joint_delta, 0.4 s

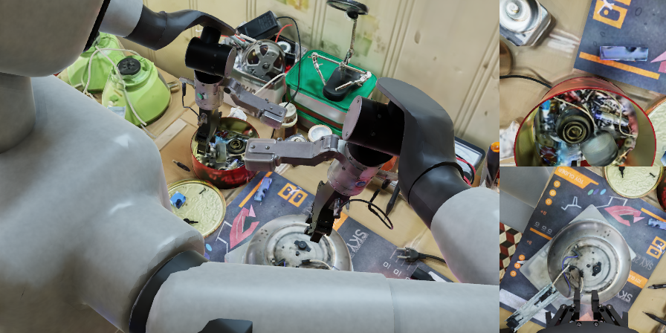R joints 86 57 -104 -111 16 22 65, 319 -155 230, -12 22 -97, 89 46 0, 14. L joints -79 18 129 -61 -58 43 -32, 454 187 52, -2 6 -100, -95 -31 0, 24. Camera -109 -360 996, 48 37 -80, 61 -79 0

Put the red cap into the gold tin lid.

R500500500500500500500499 L525493498530504486499476
